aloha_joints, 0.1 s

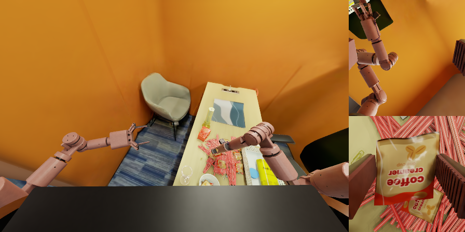R joints -87 79 83 -124 17 103 18, 392 -279 107, 30 7 -95, 23 -97 0, 54. L joints -80 -85 94 -106 -101 58 -59, 408 141 284, 22 -98 0, 80 18 57, 81. Torso joints 188. Base. Camera 60 0 795, 69 0 -73, -1 -100 0
[-1.405, -1.488, 1.634, -1.844, -1.765, 1.016, -1.024, 1.00, -1.520, 1.372, 1.447, -2.161, 0.297, 1.793, 0.311, 0.66, 0.188, 0.000, 0.000, 0.000]

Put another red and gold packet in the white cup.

[-1.405, -1.488, 1.634, -1.844, -1.765, 1.016, -1.024, 1.00, -1.475, 1.352, 1.441, -2.261, 0.374, 1.920, 0.262, 0.60, 0.188, 0.000, 0.000, -0.001]
